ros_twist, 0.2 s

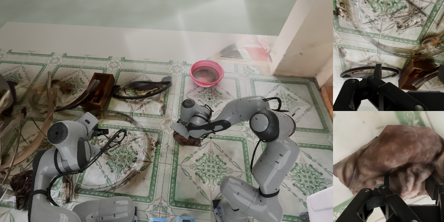R 495 -119 39, 0 -1 -100, 68 73 0, 58. L 351 363 392, 47 -2 -88, 1 100 -1, 88. Camera -125 32 1241, 56 -2 -83, -8 -100 -2

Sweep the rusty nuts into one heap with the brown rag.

right_twist: {linear: {x: 0.000, y: 0.000, z: 0.000}, angular: {x: 0.00, y: 0.00, z: 0.00}}
right_gripper: {position: 0.058}
left_twist: {linear: {x: 0.000, y: 0.000, z: 0.000}, angular: {x: 0.00, y: 0.00, z: 0.00}}
left_gripper: {position: 0.088}
